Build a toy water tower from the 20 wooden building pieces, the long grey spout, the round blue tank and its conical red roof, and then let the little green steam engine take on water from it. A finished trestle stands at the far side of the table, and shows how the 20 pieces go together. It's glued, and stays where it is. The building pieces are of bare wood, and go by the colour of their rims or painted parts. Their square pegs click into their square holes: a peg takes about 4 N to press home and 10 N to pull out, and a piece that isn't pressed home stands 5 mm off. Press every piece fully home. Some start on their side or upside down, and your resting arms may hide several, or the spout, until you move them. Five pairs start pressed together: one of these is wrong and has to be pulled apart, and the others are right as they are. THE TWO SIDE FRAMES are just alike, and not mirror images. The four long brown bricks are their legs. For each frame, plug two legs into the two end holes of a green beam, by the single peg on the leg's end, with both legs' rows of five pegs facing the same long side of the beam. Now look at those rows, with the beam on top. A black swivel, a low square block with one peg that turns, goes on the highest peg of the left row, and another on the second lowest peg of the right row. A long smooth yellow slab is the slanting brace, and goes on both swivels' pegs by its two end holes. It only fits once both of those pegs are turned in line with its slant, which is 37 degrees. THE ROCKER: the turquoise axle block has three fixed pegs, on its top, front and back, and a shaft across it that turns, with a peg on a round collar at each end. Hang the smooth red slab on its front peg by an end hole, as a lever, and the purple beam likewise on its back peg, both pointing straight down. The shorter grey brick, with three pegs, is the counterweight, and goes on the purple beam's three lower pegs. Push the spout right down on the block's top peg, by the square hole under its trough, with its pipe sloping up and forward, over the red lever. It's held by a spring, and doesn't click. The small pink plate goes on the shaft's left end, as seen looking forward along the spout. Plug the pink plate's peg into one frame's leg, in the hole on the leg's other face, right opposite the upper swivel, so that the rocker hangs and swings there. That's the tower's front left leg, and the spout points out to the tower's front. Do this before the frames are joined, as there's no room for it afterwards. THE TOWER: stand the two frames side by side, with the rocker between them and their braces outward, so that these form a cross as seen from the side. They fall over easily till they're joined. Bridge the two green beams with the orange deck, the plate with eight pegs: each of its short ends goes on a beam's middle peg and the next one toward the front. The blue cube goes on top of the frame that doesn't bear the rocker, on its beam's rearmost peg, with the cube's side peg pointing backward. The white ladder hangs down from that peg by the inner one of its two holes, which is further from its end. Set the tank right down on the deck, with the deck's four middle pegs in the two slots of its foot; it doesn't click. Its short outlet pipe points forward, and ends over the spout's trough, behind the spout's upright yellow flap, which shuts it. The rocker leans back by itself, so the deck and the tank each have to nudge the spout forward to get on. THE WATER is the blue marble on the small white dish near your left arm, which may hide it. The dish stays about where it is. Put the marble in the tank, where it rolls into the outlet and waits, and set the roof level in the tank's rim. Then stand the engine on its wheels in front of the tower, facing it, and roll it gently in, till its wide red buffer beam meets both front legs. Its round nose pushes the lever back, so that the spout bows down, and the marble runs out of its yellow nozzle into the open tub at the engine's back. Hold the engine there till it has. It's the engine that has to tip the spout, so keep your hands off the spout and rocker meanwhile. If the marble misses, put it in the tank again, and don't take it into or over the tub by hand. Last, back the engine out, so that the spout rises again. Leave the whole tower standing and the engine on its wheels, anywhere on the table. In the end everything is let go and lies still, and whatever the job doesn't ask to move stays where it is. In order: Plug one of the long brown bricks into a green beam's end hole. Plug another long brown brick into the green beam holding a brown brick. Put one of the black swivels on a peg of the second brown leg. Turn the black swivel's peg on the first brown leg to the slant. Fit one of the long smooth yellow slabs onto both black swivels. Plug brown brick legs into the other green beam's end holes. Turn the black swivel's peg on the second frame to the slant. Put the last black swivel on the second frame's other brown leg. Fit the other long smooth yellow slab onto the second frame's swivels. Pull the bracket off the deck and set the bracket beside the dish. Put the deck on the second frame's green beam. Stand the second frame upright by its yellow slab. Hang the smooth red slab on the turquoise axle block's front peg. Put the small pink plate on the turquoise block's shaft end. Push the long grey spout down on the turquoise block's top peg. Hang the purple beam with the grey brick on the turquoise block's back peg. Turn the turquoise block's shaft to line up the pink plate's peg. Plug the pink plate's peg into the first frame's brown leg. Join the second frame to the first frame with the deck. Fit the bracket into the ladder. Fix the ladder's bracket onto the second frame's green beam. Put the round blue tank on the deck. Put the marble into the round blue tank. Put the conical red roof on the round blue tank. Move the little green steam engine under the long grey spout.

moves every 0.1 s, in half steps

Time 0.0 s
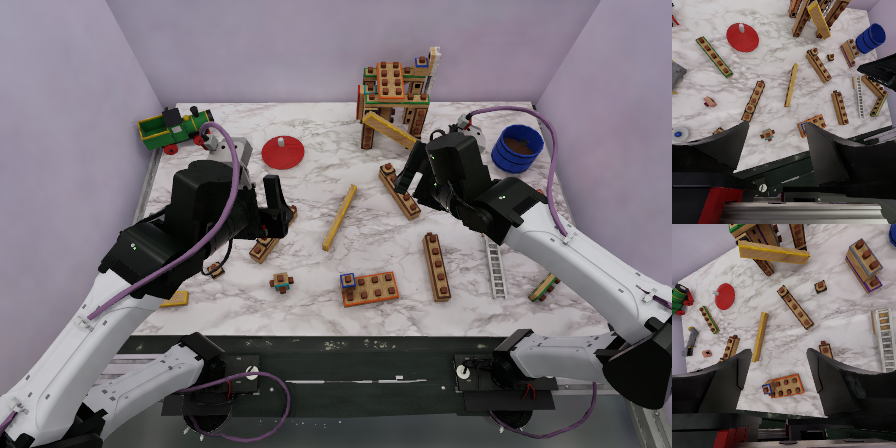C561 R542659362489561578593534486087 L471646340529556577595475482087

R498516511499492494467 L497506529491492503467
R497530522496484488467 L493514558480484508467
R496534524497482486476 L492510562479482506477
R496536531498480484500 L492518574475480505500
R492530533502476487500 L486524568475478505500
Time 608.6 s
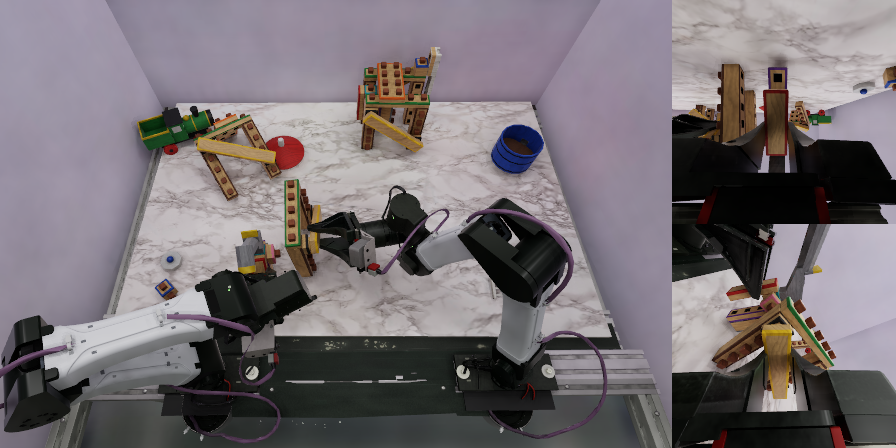C561 R487679342402500479487420559031 L463685323493586551401501485031

L513488523529504493490
L514486522529504493490
L514486522528504494490
L516484523528504494490
L514484522528504494490
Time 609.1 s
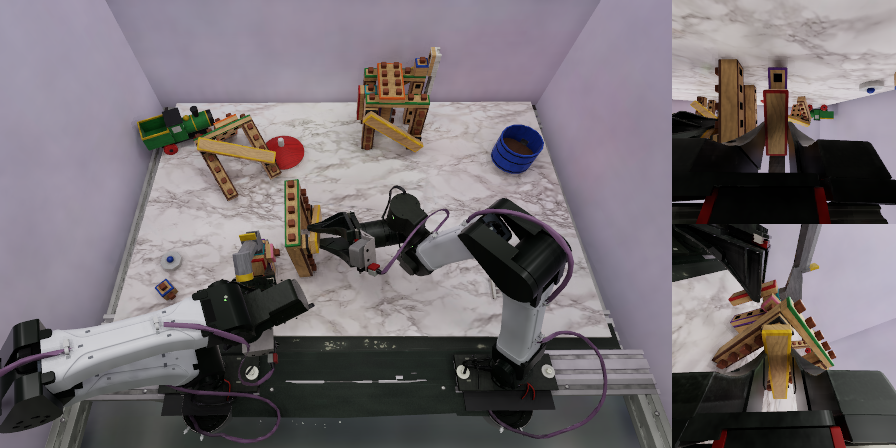C561 R487679342402500479487420559031 L462687325495581559401504487031

L516484520528504494490
L516484520528504494490
L516482520527504496490
L514482522527504496490
L514480522528504494490
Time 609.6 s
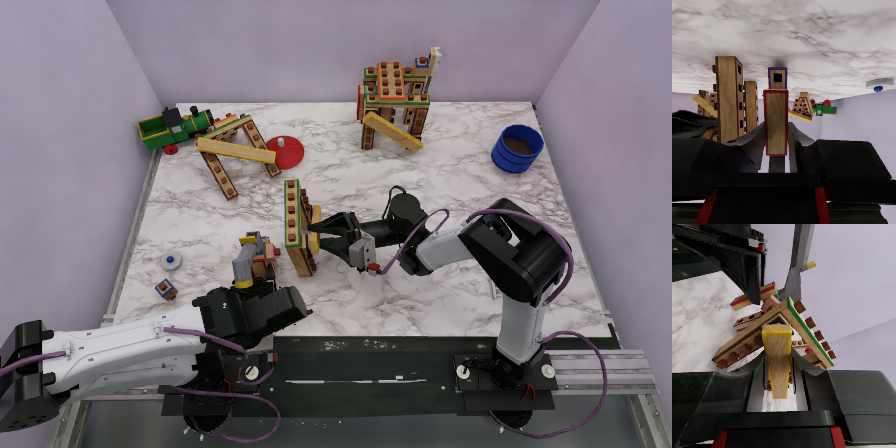C561 R487679342402500479487420559031 L462688326497576565401505489031

L516480520528504494490
L514480519526504493490
L517480518525504495490
L514480519525504495490
L515478517525504495490
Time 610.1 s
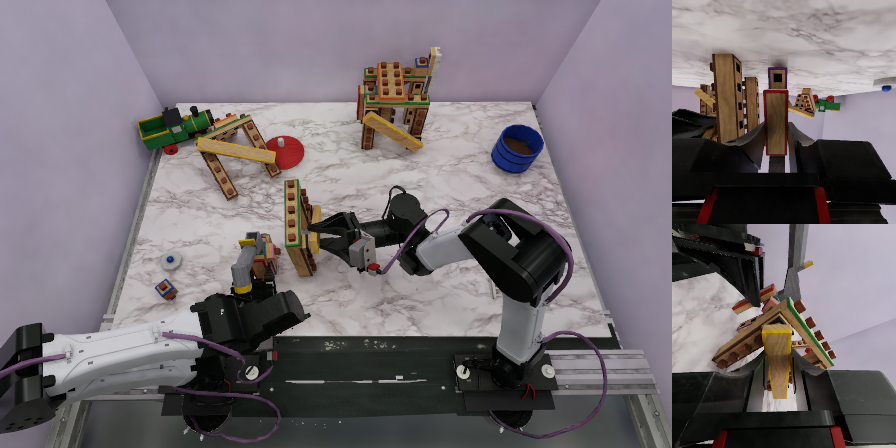C561 R487679342402500479487420559031 L462689327499571571401507492031

L515478517525504495490
L516476516523502494490
L514476514521500494490
L514474512516500494490
L514476512515500496490
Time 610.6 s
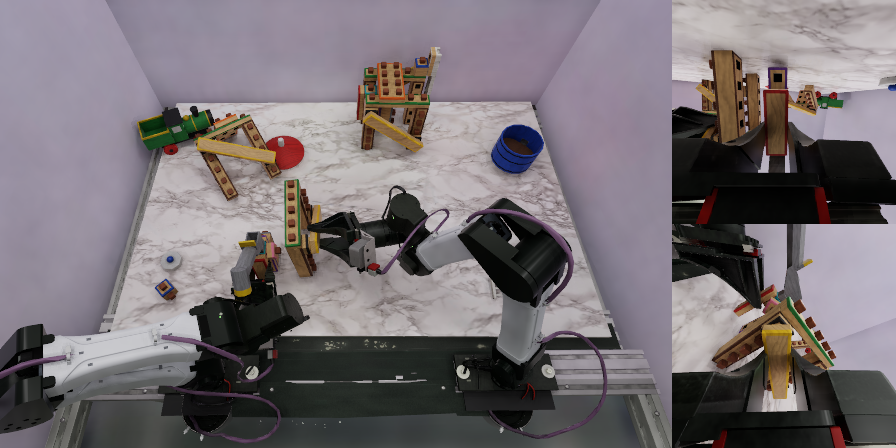C561 R487679342402500479487420559031 L463688328500567574401508493031

L512478511513500494490
L511480509512500496490
L507484507509500497490
L502492504
hold
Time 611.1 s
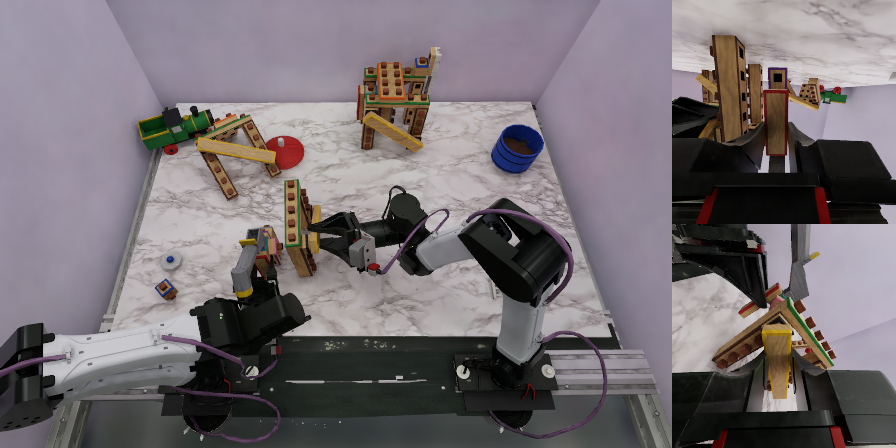C561 R487679342402500479487420559031 L464685330502562578401510494031

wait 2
L503500499
L509498501501500498490
L511498502
L512496501
L511496502
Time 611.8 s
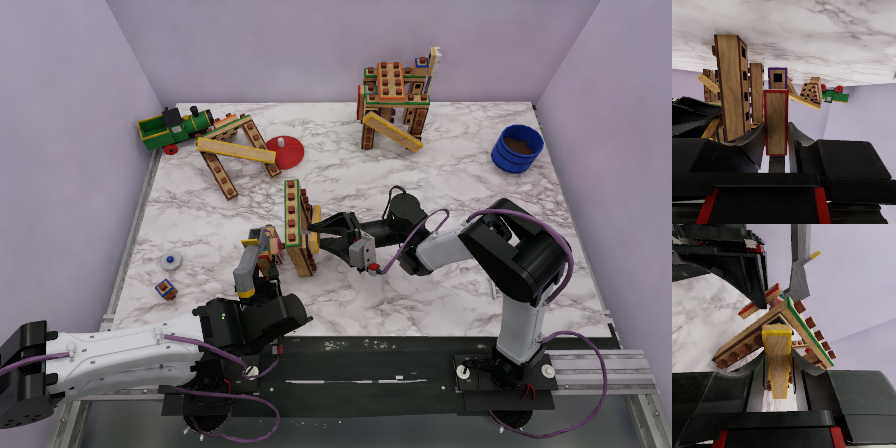C561 R487679342402500479487420559031 L465685330502562579401510495031

L509496501499498497490
L511494502
L512494501498498496490
L513490502499498494490
L515488503498496492490
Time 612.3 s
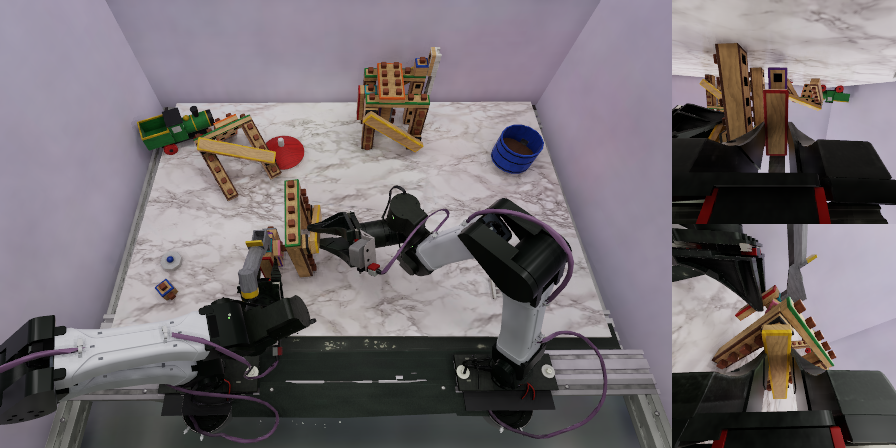C561 R487679342402500479487420559031 L466687329501563578400506495031

L515486503499496490490
L515484503499496490490
L513482502499498490490
L511482502499496490490
L511482502501496488490
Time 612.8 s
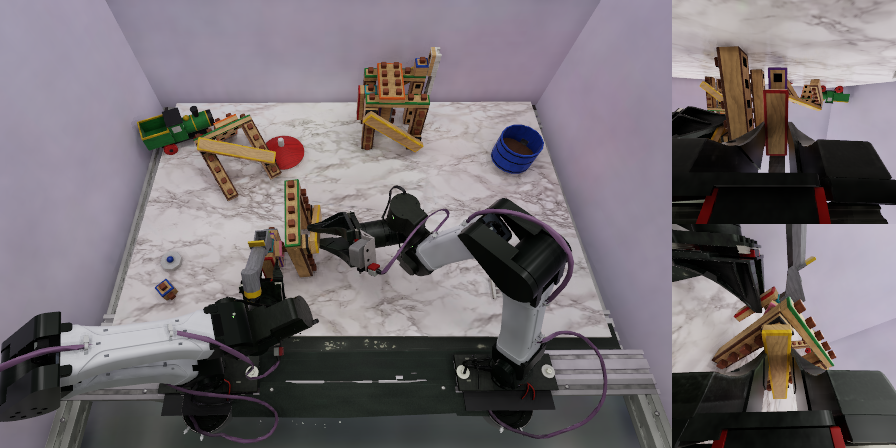C561 R487679342402500479487420559031 L466687329500563577400506495031

L511482502499498490490
L509486501500498493490
L508490503
L506492502
L507496500
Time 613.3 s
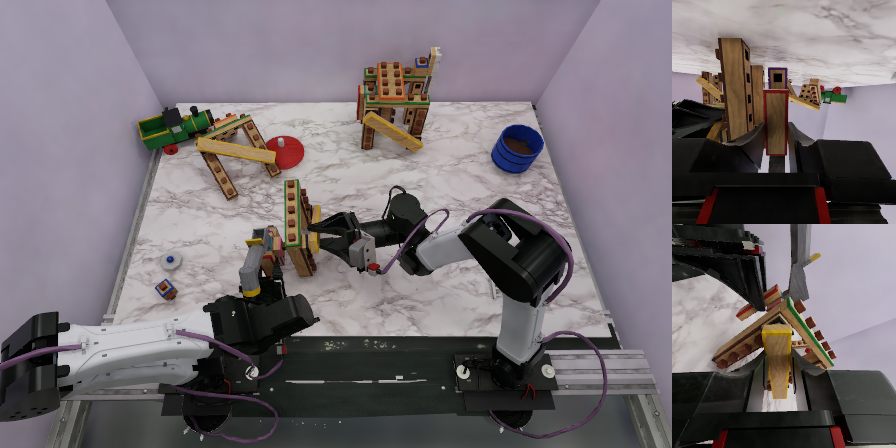C561 R487679342402500479487420559031 L466686330500563578401509492031

L506498502506502499490
L504500505510500499490
L506500506514500500490
L506504506516500501490
L507506504517502499490
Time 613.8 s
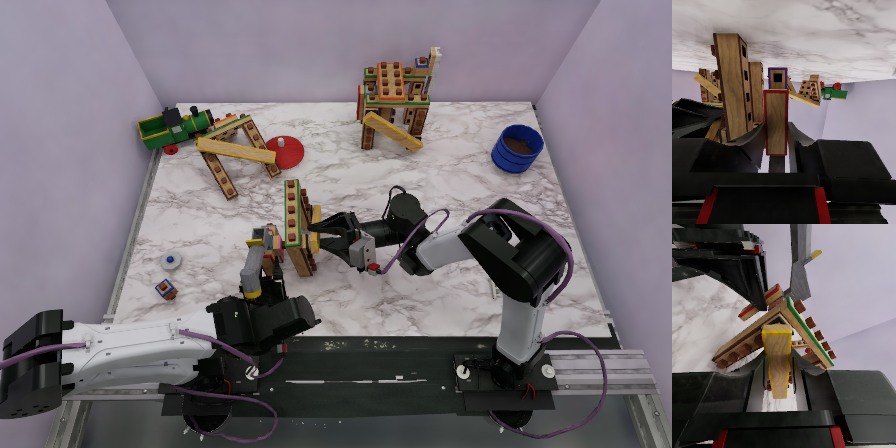C561 R487679342402500480487420559031 L466685330498560580401508492031

L507506504517502497490
L508506503512502496490
L508504503508502498490
L506504502506504499490
L507504500504504498490
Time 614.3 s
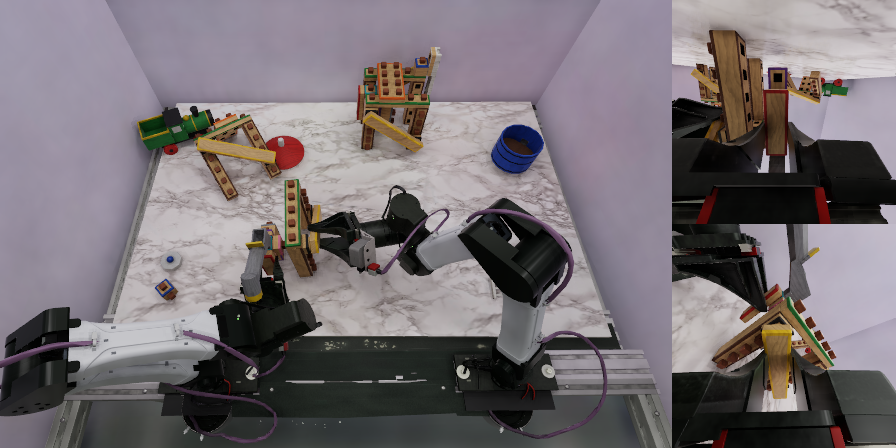C561 R487679342402500480487420559031 L466685331498556583401508492031

L507504500504504498490
L507504500504504498490
L507504500504504498490
L507504500504504498490
L502502501504502498490
L496500502501500498490
L496500502
L494502501
L492506502
L488508499
L486510500502502501490
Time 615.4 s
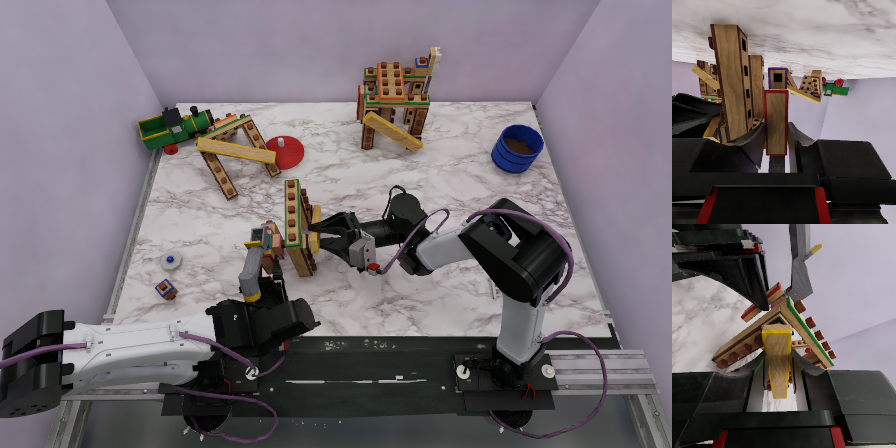C561 R487679342402500480487420559031 L466684331500555583401511492031

L484514499
L482520498
L479524498
L476528496500500507490
L476528496497500508490
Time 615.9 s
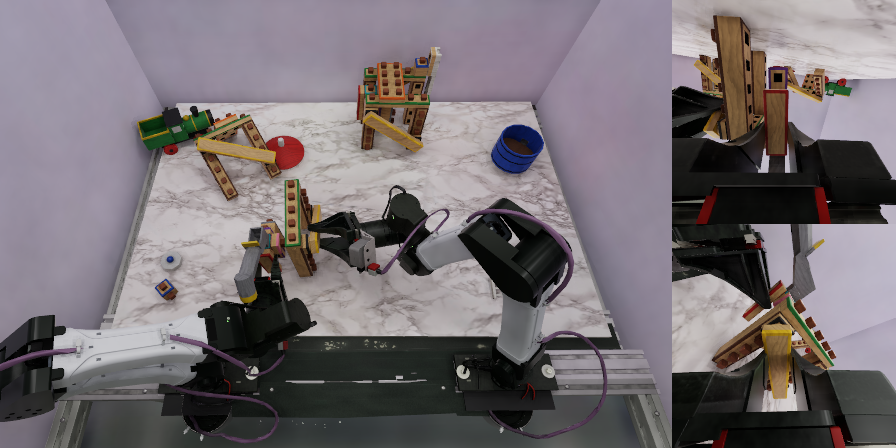C561 R487679342402500480487420559031 L466683331502554584401514494031

L478528497497500508490
L478528497496498509490
L478530497495498511490
L478532497495498511490
L479528498495498511490
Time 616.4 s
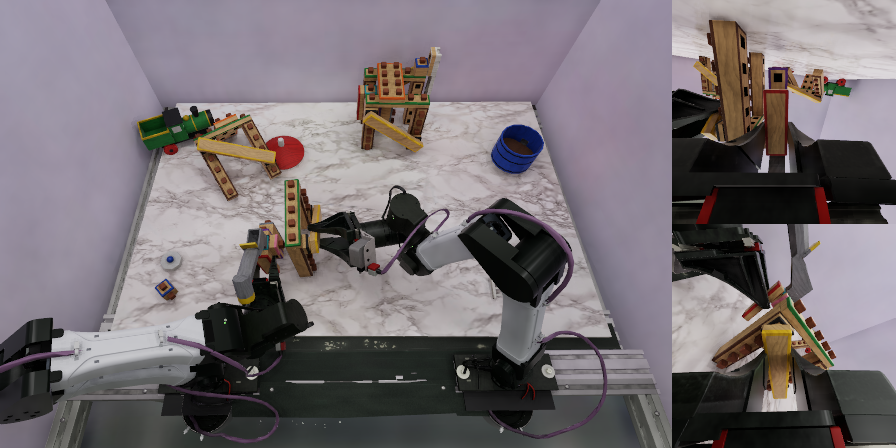C561 R487679342402500480488420559031 L465685331502554584401512494031

L487518498497498508490
L494508498
L498504499
hold
R498500499500500500508
hold
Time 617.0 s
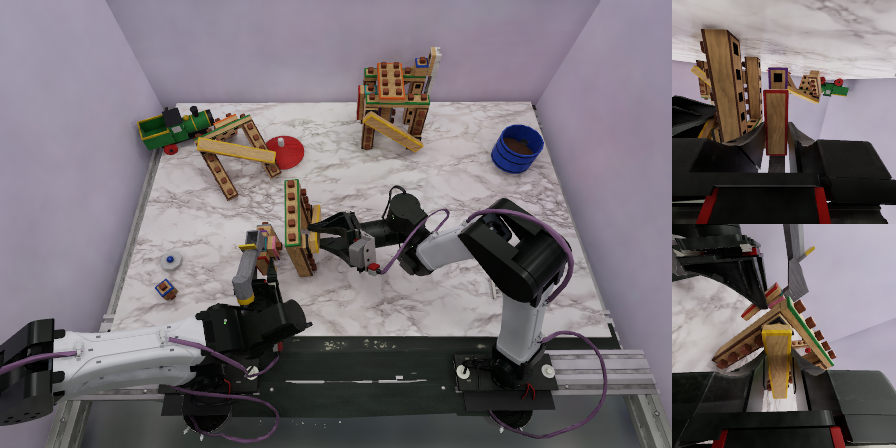C561 R487679342402500480488420559031 L464686331500554584401510494031

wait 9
R503502502500504500500
R507504504501510498500
R509504504499514497500
R512506503501518496500
R516508506501520496500
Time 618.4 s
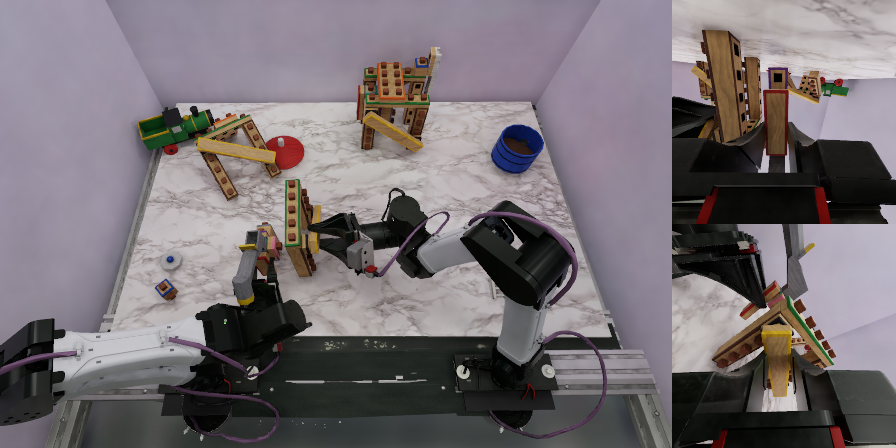C561 R487679342401501483489420559031 L464686330500554584401510494031

R517508507501520496500
R517508507501522496500
R519508508501522496500
R517506507499516497500
R514506504499510497500
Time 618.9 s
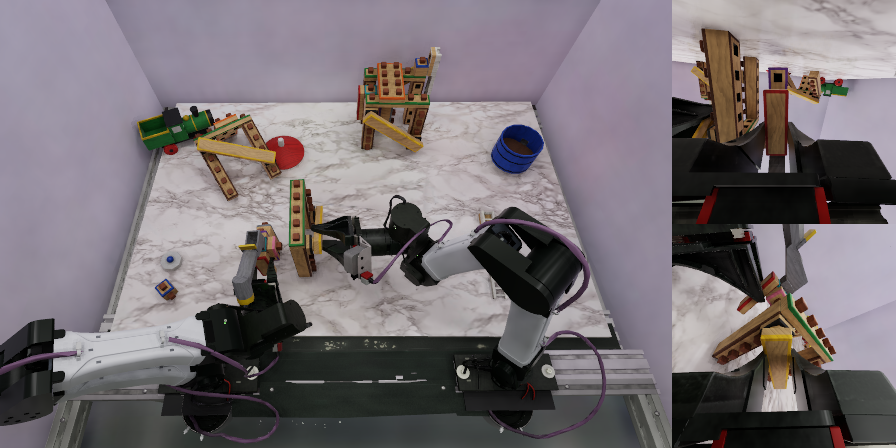C561 R488680342400504494493420559031 L464686330500554584401510494031

R511504505498506499500
R511504505498506499500
R511504505
R511504505
R509504504
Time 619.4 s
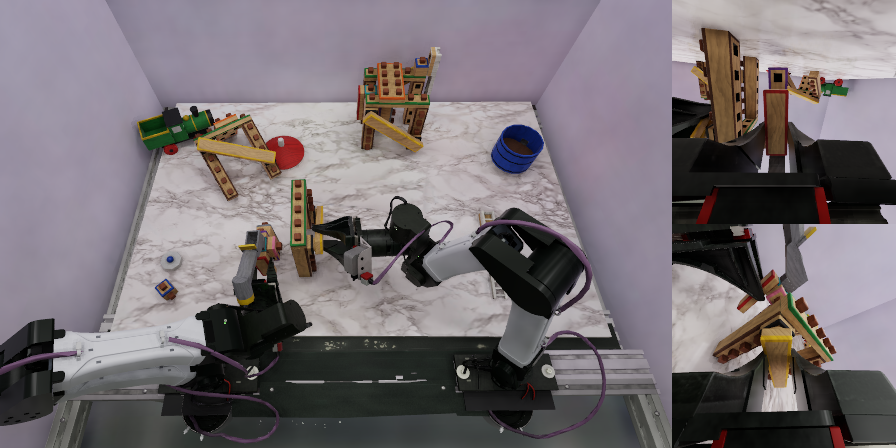C561 R489680342400504495494420560031 L464686330500554584401510494031

R508502503
R505502503
R503502502
hold
hold
R500500500500500500490 L502498501
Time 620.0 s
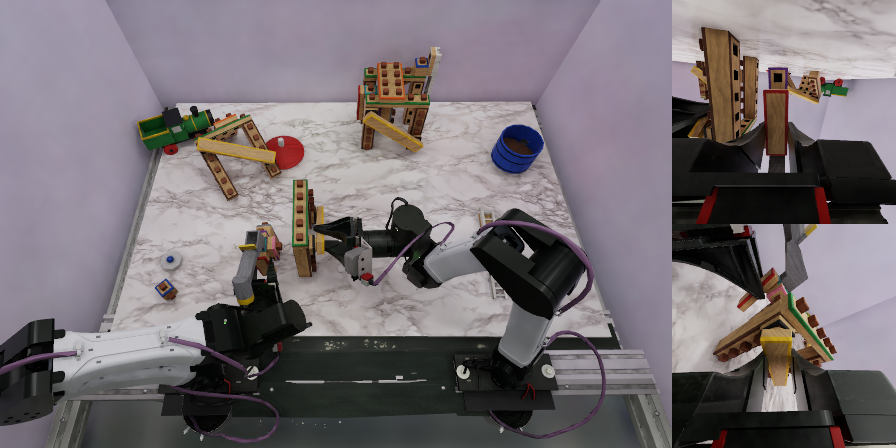C561 R489680342400505497494420560031 L464686330500554584401510494031

R500500500 L503498502501500498490
L505494503
L505490503502496501490
R502496501 L505488503
R502492504 L505484503502492501490
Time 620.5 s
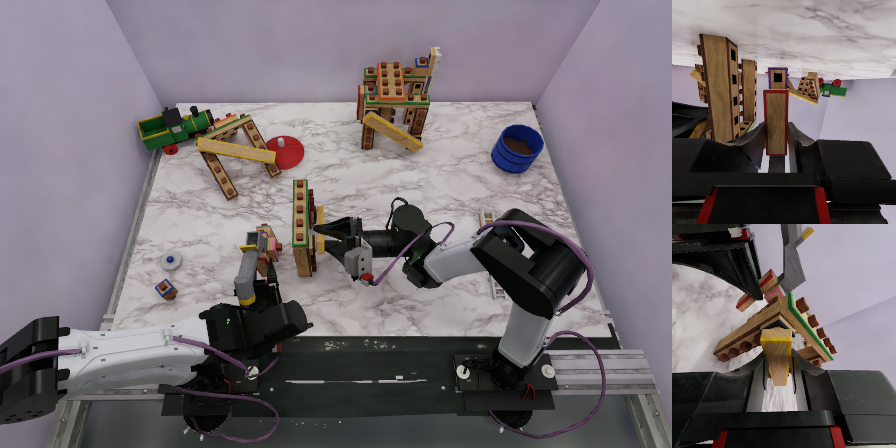C561 R489680342400505497494420560031 L463688330498556583401507492031

R500488507496494499490 L507474504503492499490
R498486511494490498490 L507468507504490498490
R494482513489486498490 L509466508506490499490
R489478517487484498490 L506468506506490502490
R486476514487484498490 L504468508506490502490
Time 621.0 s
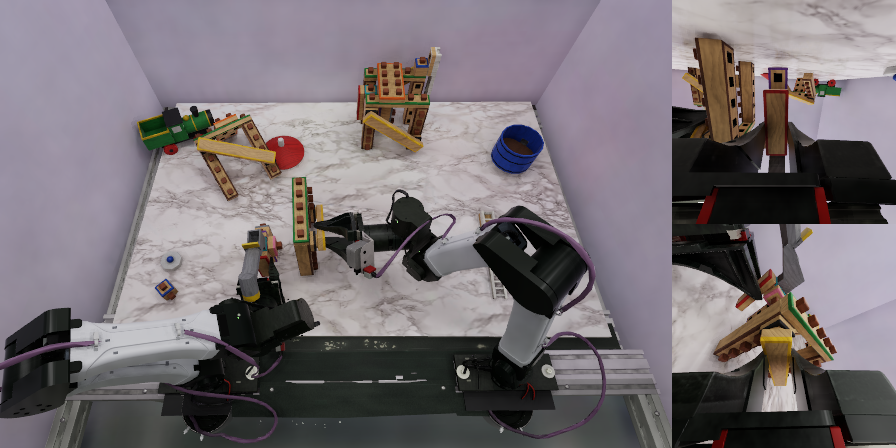C561 R490679344400505493491422562031 L463687331493558581401505487031

R484476513487482498490 L503466507507490500490
R482478512487480498490 L503464507509490501490
R482480509488480499490 L503462507509490501490
R480482508488478499490 L503464507509492504490
R479484506490478501490 L503464507509492504490
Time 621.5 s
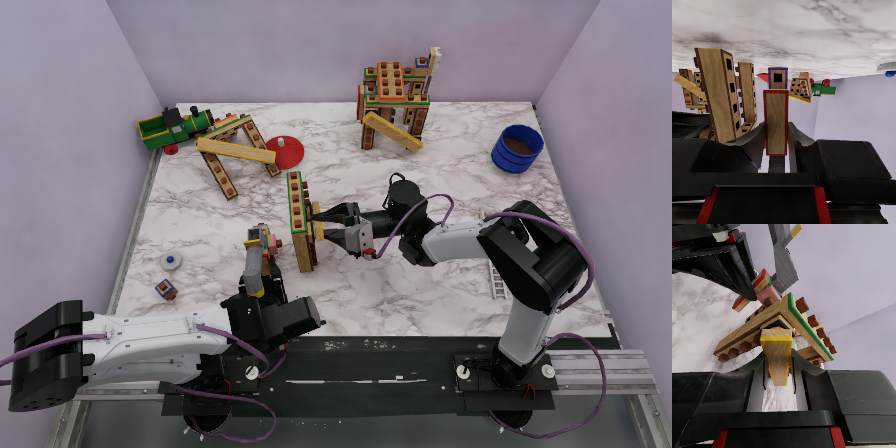C561 R488677348401506486486427566031 L463686331488559580402504482031

R481486504490478501490 L502464508509492504490
R484490502492480502490 L502464508509492504490
R487496498493484503490 L502462508509490504490
R489502495494486501490 L499462509510490507490
R489502495496490502490 L499466509510492507490
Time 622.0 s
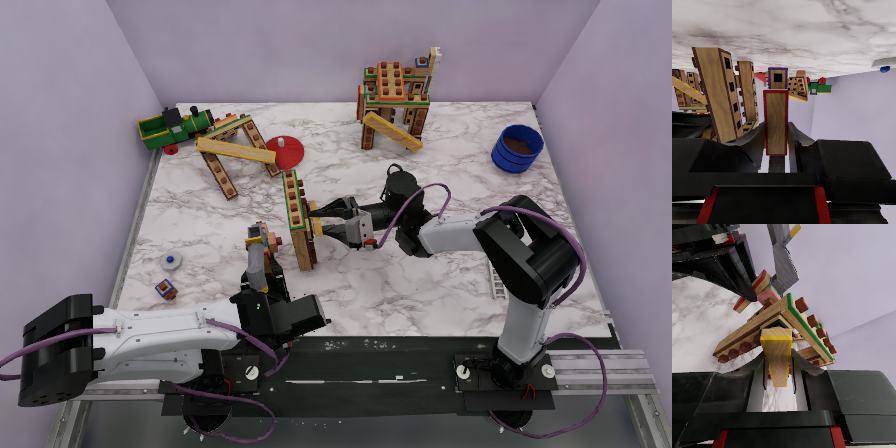C561 R487677349402506481483428567031 L464684331483559579403502478031

R491502499497492501490 L497470508511494505490
R489502498496492499490 L498472506511496502490
R491502499496492499490 L500470507511498502490
R491502499496492499490 L502470508511498502490
R491502499496492499490 L503474507511500502490
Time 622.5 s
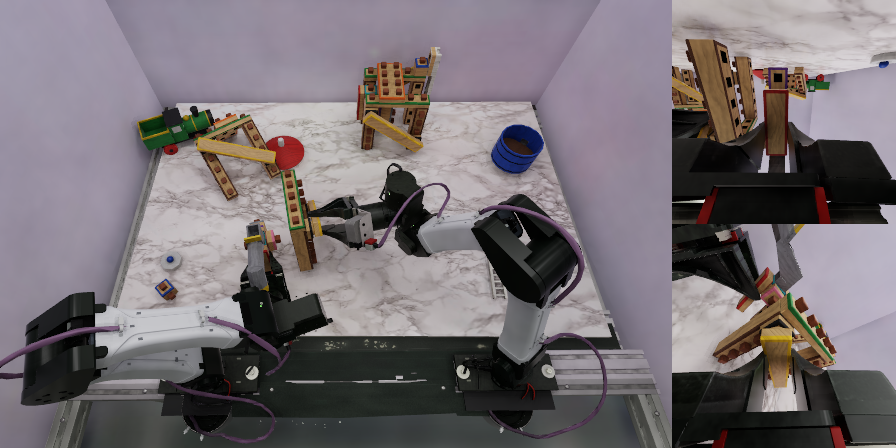C561 R487677349402505479482428567031 L463682332481557580403501476031

R492502497496494499490 L502482504508500503490
R495502497 L499492502
R498502496
R499502497
R501502496
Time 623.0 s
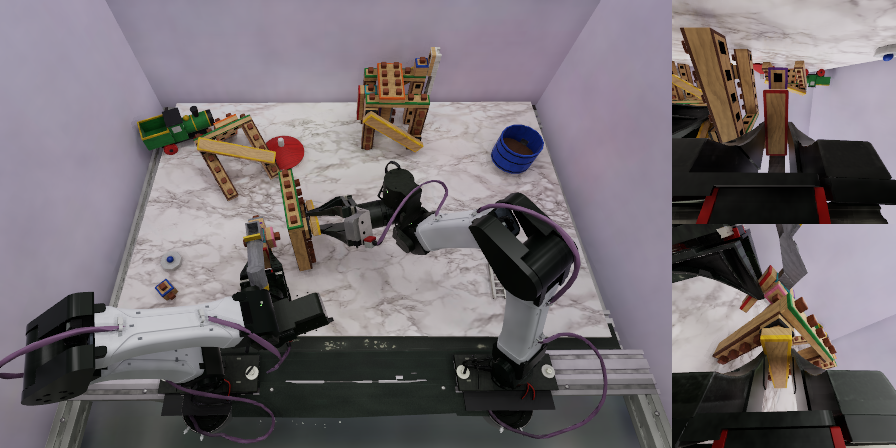C561 R486676349403505478481429567031 L463680332480555581403501476031

R501504496
R501504496
R501504496
R501504496
R501504496
R501504496
R501502496
R501504496
R499504497
R499502497
R499502497
R499502497
R499502497
hold
R499502494 L507502507499504497490
R497502493 L512504515501506496490
R497502493 L516504520502508494490
R497502493 L514506519503506492490
R497502493 L514512512501504496490
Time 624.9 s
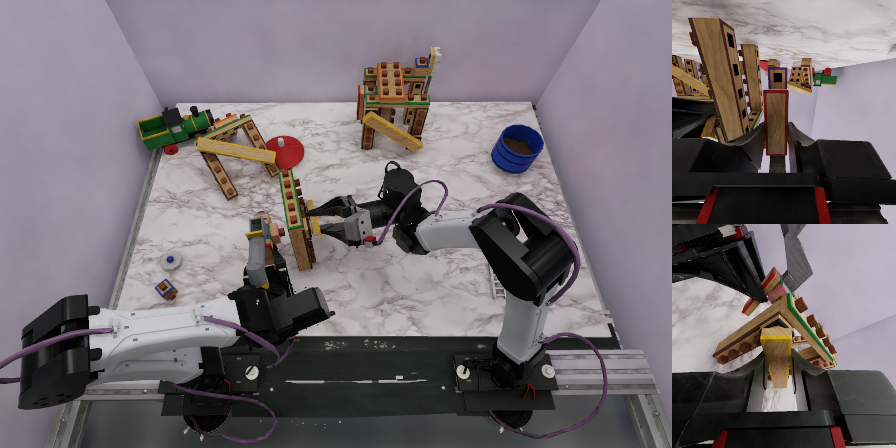C561 R486676349403505478481429567031 L466679334484554583402504479031

R497502493 L514514507
R497502493 L514514504
R497502493 L514512504
R497502493 L514508504
R499502494 L516504506
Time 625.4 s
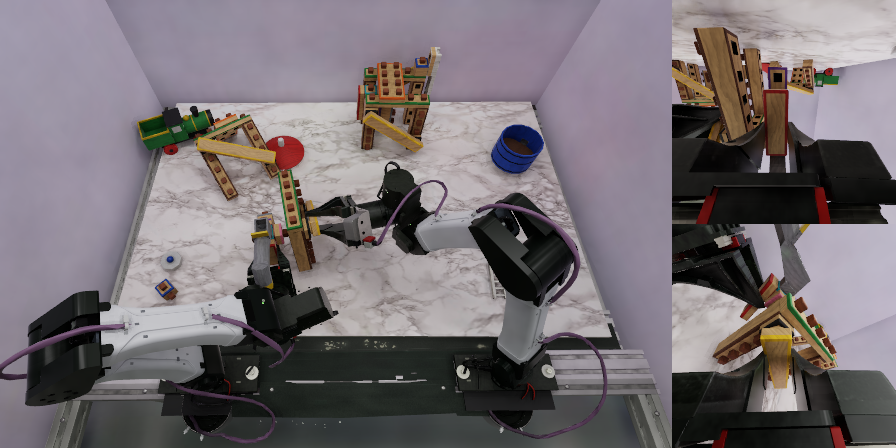C561 R486676349403505478481429568031 L467681334483554583402501480031

L513500506500500493490
L513498506501500491490
L513498506501502491490
L514498504501502491490
L514498504501502491490
